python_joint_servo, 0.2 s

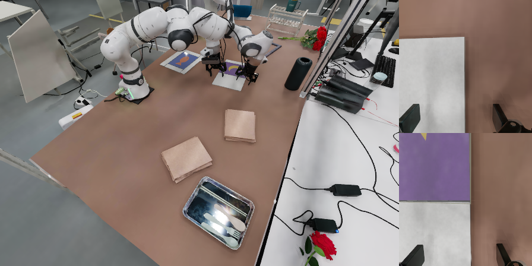R joints 20 65 24 -59 -13 110 -58, 577 -80 13, -22 3 -97, 96 15 -22, 88. L joints -56 51 -9 -85 27 140 3, 386 -106 14, 21 -3 -98, -97 -13 -20, 88. Camera 819 -1102 767, -30 51 -80, 87 50 -1
right.servo_j([0.355, 1.129, 0.418, -1.031, -0.235, 1.923, -1.019])
right.gripper.move(0.088)
left.servo_j([-0.969, 0.898, -0.149, -1.484, 0.466, 2.447, 0.057])
left.gripper.move(0.088)

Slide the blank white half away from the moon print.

right.servo_j([0.356, 1.135, 0.417, -1.019, -0.236, 1.919, -1.020])
left.servo_j([-0.967, 0.905, -0.152, -1.477, 0.473, 2.455, 0.043])
